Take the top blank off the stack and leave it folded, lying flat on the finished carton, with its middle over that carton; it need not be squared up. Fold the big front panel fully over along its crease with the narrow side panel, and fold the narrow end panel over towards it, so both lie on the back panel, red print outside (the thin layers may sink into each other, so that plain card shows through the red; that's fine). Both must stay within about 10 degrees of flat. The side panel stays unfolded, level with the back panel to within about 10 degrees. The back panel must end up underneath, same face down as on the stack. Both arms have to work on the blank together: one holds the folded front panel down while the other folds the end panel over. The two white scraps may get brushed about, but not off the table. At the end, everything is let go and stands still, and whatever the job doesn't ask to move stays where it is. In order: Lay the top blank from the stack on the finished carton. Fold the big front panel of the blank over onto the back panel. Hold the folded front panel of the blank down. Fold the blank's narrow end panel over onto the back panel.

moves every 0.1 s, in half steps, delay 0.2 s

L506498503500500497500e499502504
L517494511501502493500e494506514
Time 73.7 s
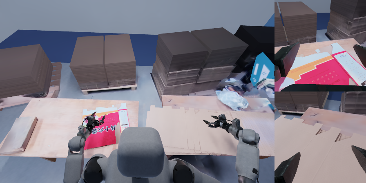C551 R650740374463559572589499546089e636704239 L427738383531526592595498469088e407749230

L538486524503506486500e489512528
L557480534503510477500e483518545
L572476541501514470500e479522558
L585476545499516467500e476522569
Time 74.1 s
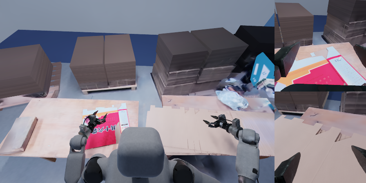C551 R650740374463559572589499546089e636704239 L434735387537520591593488465088e405751235

L596476545494518466500e473520581
L610478543492520466500e470514589
L616484540487522467500e466508596
L622492534482526470500e464500603
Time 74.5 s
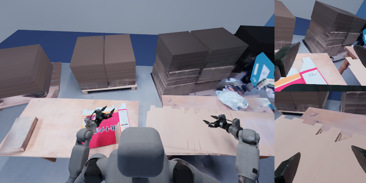C551 R650740374463559572589499546089e636704239 L454730396552512585582464455088e400754250

L622502526476526476500e466492607
L619516517470526482500e464482606
L612530507467526487500e464472603
L598544502465524496500e466464599
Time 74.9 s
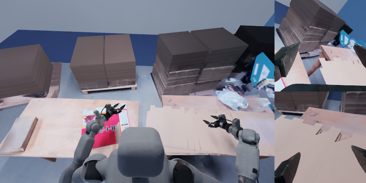C551 R650740374463559572589499546089e636704239 L479730401569514571563440451088e393752271

L583558493462520501500e467456592
L564566487462516507500e469450582
L544574482463514511500e470446572
L524574482463512514500e473442564
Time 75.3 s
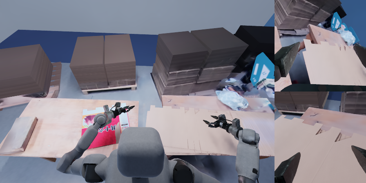C551 R650740374463559572589499546089e636704239 L497741399579530554555426461088e386744289

L506574480465508516500e476444555
L492568483469504517500e479446544
L483562483472504517500e482450535
L479552484476502516500e486456528
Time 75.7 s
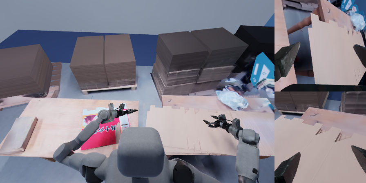C551 R650740374463559572589499546089e636704239 L500756395578550538560424478088e381734300

L476542490480500511500e487464518
L480530491486500508500e491474511
L486518497492498506500e494484506
L494506500e497494503
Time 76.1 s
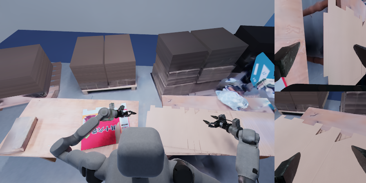C551 R650740374463559572589499546089e636704239 L496765391573562529567426489088e378726305

L496502501
hold
hold
hold
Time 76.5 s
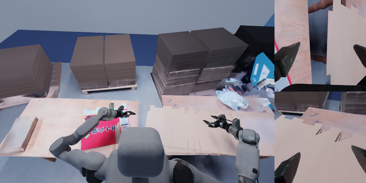C551 R650740374463559572589499546089e636704239 L495765391573562528567427490088e378726306

hold
L525516494501500501488
L551530489501500501488
L558532479499502499491
L555534482499500499485e516506524
L558538485500500500488e517504528
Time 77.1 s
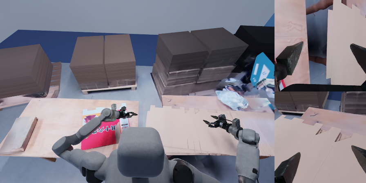C551 R650740374463559572589499546089e636704239 L502769390572562529567427489077e381728308

L557532480500502500491
L557530483500502500485
L558534485500500500487
L552534482499500499491
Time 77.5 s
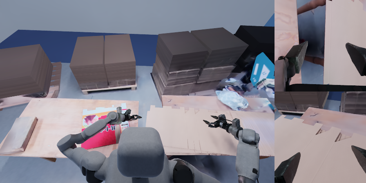C551 R650740374463559572589499546089e636704239 L513776388572562530568427489061e385732312

L547536485500500500489e524514518
L544534490500500500491e524512521
L541528487500502500493
L525518494
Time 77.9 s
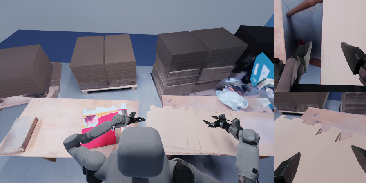C551 R650740374463559572589499546089e636704239 L524783385572562530567427489045e391737316

L520518494
L518520496
L518518493
L516514496
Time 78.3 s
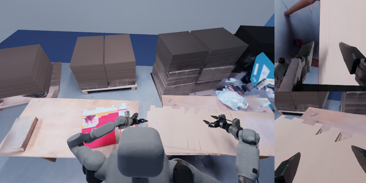C551 R650740374463559572589499546089e636704239 L528786385572562530567427489044e395739317

L514512494
L513512496
L513512496
L513512496
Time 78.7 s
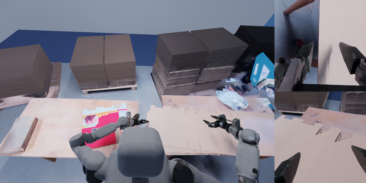C551 R650740374463559572589499546089e636704239 L531788384572562530567427489044e396741318

L508510494
L504506496
hold
hold
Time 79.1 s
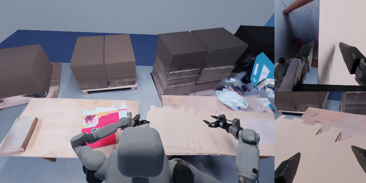C551 R650740374463559572589499546089e636704239 L532790384572562530567427489044e398742318

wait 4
L500504500
L497510500
L497514500
L497514500
L497514500
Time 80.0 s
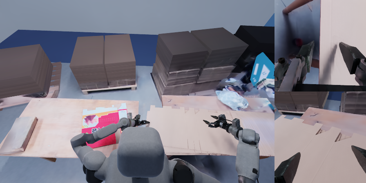C551 R650740374463559572589499546089e636704239 L532791384573562530567427489044e398742318

L500500500
L500500500500500500500
L499498501
hold
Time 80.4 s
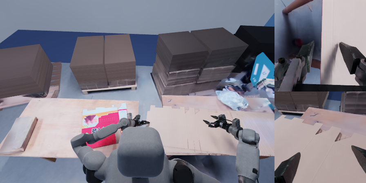C551 R650740374463559572589499546089e636704239 L533791384573561531567426489044e398742318

hold
hold
L500492497
L503484497
L504472499
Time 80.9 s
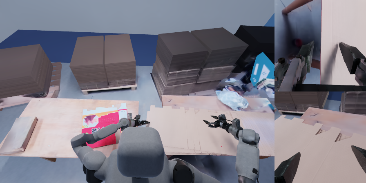C551 R650740374463559572589499546089e636704239 L533791383573562530567426489044e398742318

L506464503500498497500
L501452504499496487500
L496444504500496477500
L494446506500492472490
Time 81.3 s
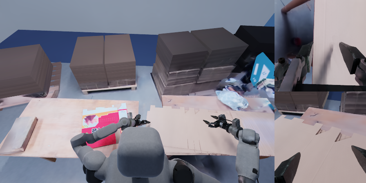C551 R650740374463559572589499546089e636704239 L533785383575559530564424490044e396742317

L497452500500490469490
L500454497500490466488
L499454499500490466492
L497454500500488466490
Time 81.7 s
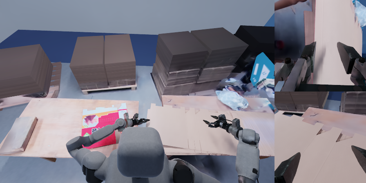C551 R650740374463559572589499546089e636704239 L533773384585538536543410494032e392742309

L499456499497488466493
L500460497497490469490
L503462500499490470493
L510480499500494480490
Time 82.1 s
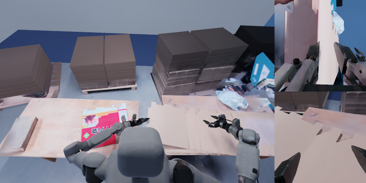C551 R650740374463559572589499546089e636704239 L533766383589520542523403497023e391745302

L516498499500498492493
L514500500500498497495
L510500499
L510504496500500500494
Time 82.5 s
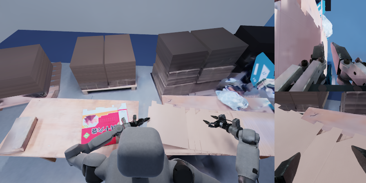C551 R650740374463559572589499546089e636704239 L535763383589512545514401498013e392748300

L511506497500500500494
L510506499
L506506500500500500493
L503506500500500500495
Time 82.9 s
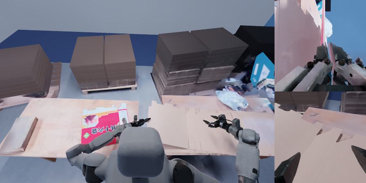C551 R650740374463559572589499546089e636704239 L537764383589512545514401498005e393749300

hold
hold
hold
hold
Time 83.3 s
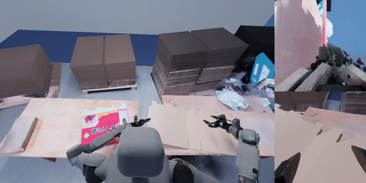C551 R650740374463559572589499546089e636704239 L536765383589512544514401498002e391747299

R499500501 L472492500
R497500500 L442482499501498501499
L441478503
R489498503500498500500 L445474501501498501499
R482498504501496501500 L438472500
R482498504 L445472501
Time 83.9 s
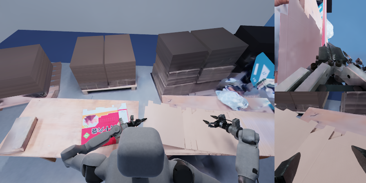C551 R649740374462559572588499547089e637704239 L524762383588514546516401498002e385741295

R473496507500494500493e504486504 L445474501501498501499
R462494510501490501493e506482506 L438472500
R466496508500490500494 L445474501503500503499
R466498506499492501494 L445476501
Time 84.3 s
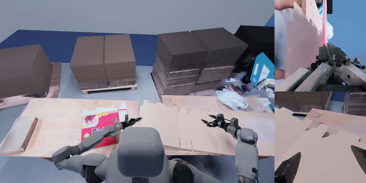C551 R644739376458558570586500551083e637703240 L511759383587515546518402498002e377731291

R458496508500490503495 L438472500501498501499
R462496507501492501500 L443476503
R462496507501492501494 L448474501
R456494510501490501495 L441472500501500501499
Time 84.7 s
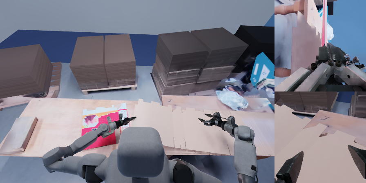C551 R637738377454557568583501555078e638702241 L501755383587516547519402498002e371722287

R462496510501490501500 L443476503
R462494510501490501494 L446470503501498504499
R460494508501490501495 L441466500501498507499
R460494508501492501500 L448464501503498506499
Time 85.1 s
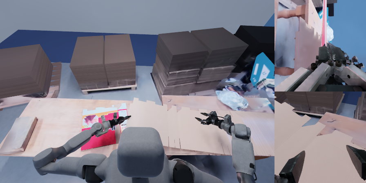C551 R629737379449556566579501561071e639701243 L487750383586519548522402498002e366708282

R460494508501492501495 L451462501503500506499
R459494510501490501495e507484513 L445458499501500507499
R462494510501490501500e507484513 L448456501503498508499
R465498507500492500494 L451454501503500508499
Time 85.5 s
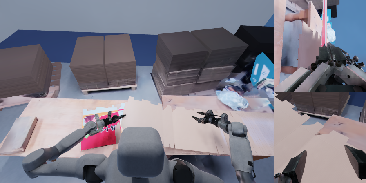C551 R622735381445554564576502565066e639700244 L477745383584522549526404499002e364696278

R462496507500492500495 L449450500503500508499
R459498507499490501500 L448452504506498508499
R460496508500490503495 L448454504504500510499
R460496508501490501495 L445454501503500508499
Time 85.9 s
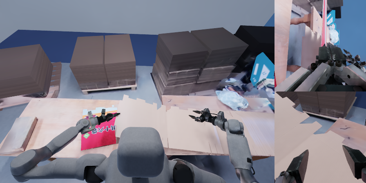C551 R614734382440554560572502570061e640698247 L465736382582528549534406498002e364679272

R462496507501492501500 L445452504503498508499
R460494508501492501494 L445454504503498508499
R460496508501490501495 L442452504504498510499
R460496508501490501500 L445454507503498508499
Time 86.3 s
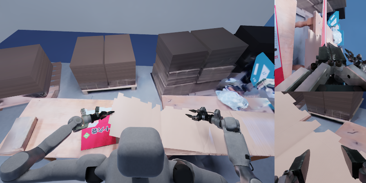C551 R608734384437552557568503573056e641696250 L455729382581533550539408497002e366668267

R460496508501490501495 L446452506503498508499e523436483
R458494508501490501495 L445448504503498511499e528428483
R463494508500492500500 L452458503501498513499
R460494508501492501494 L458454503503498511499
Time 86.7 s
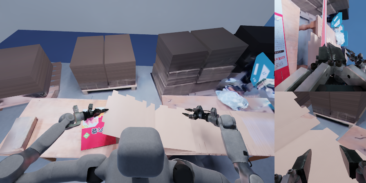C551 R600733386432551553563503578050e642694254 L443720382577538551546411497002e370657262

R455494508501490501495 L456442501503498514499
R463498506500490500500 L463448506504500513499e540428494
R462496507501490501494 L466446506506500514499e548418500
R456494510501490501495 L462450501501498518499
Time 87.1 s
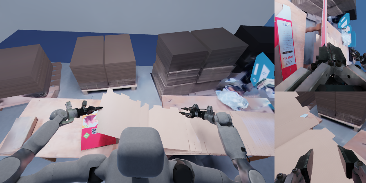C551 R593731387429550549558502581045e643692258 L435711382573544552553416496002e376645259

R466498508500492500500 L470454501503498514499
R463498506501492501495 L472454503501498516499e578410516
R458498508500490503495 L466448500501500518499e605390528
R463500506499492501500 L467460504501498516499
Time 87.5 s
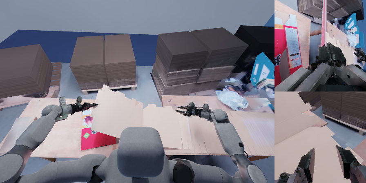C551 R586730389426549546554502584039e644690263 L428702382568551553562422496002e388629260

R462500507500492500494 L467462501500498517499
R452498508501488501495 L465448499500498520499e603430527
R465498504501490501500 L473460504501498516499e586444530
R467500507499492501495 L473470504501498516499
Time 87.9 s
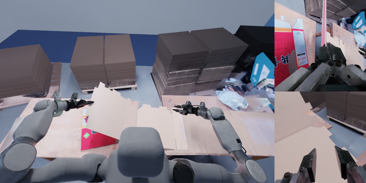C551 R576729391422547540547502588032e644686269 L421691382560560554573432495002e407613264

R456498510500490503495 L472460500501498521499
R443496511501488501492 L469442503503498525499e595462516
R448498510500488500494 L470444501503498525499e596464523
R446498511501488501492 L467452501501498527499
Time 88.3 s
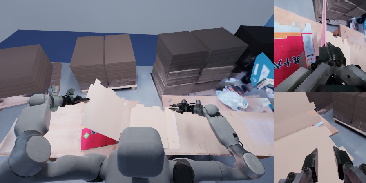C551 R568727393419546536542502591027e644683276 L417683382551566555581441495002e420606267

R446496511500488503494 L467450501501498527499
R448498510499486501492 L472448503503498525499e565486511
R446498511501486501494 L470450504501498524499
R445498513501488501492 L469456503501498521499
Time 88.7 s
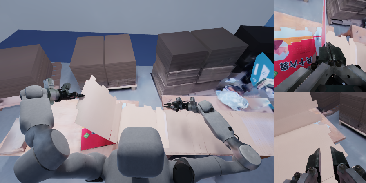C551 R557726395415544529533502594018e643680285 L411674382537574556590458496002e435602269

R446496511501488501495 L467458504501498521499
R446492511501488501494 L467460504503498523499
R450494513501488501500 L472462506501498521499
R467498507501492501500 L483474503501498513499
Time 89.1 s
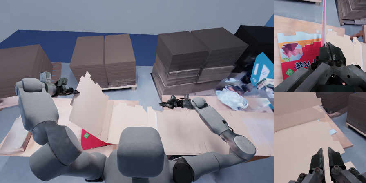C551 R546725397412543522525501597010e640676294 L404666382524579556596472497002e443600271

R475498506499494501500 L486478503501498510499
R476496507500494503500 L484478501501498510499
R473496507501494501500 L484478501500500511499
R479500504500496500500 L487482501501500510499
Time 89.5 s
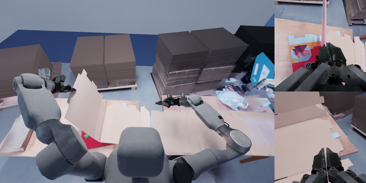C551 R540724399411541517519501598006e638675300 L401661383517580557598481498002e446600272

R483498503500496500500 L492486503501498507499
R484498504501496501494 L492486503501498507499
R484496504501496501494 L490486501501500507499
R486498503 L490486501500500506499
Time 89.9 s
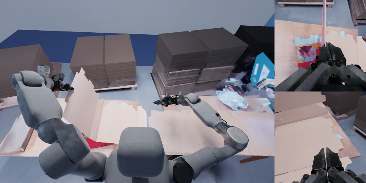C551 R536723400410541515517501599002e636674304 L399659383512581557599486498002e448600272

R486498503500496500500 L493486501500500506499
R492498503 L496492501
R496498501 L499496501
hold
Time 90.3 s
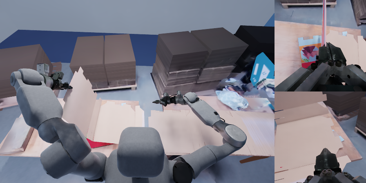C551 R534723400410541513515501599000e635673306 L397657383510582557599489498002e449600272

hold
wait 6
R470502501500500503500 L503520500501500501499
R441502500 L506544500501500504499
R425504493500498503500 L511558494
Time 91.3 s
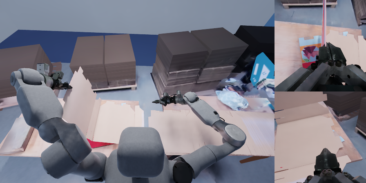C551 R532723401409540514515501599000e634673308 L397658384508581558600491498002e449600272

R425504493501496504500 L511558494497500503499e492502477
R425506496 L513556496499500504499e483502472
R426504497500498503500 L517552497
R426502494 L506548497500502503499
